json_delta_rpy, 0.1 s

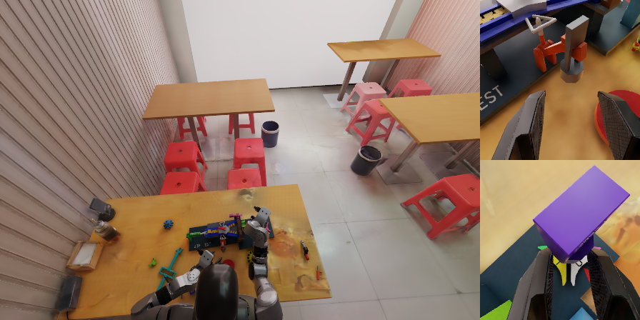R 380 -179 106, 52 -39 -76, -64 -77 -4, 24. L 248 54 65, 67 -55 -50, -63 -77 0, 41. Camera -74 -67 1085, 67 -2 -74, -6 -100 -3

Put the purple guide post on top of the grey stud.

{"right": {"position": {"x": -0.9, "y": 0.6, "z": -6.2}, "rotation": {"roll": 0.2, "pitch": 0.5, "yaw": 0.1}, "grip": 0.13}}
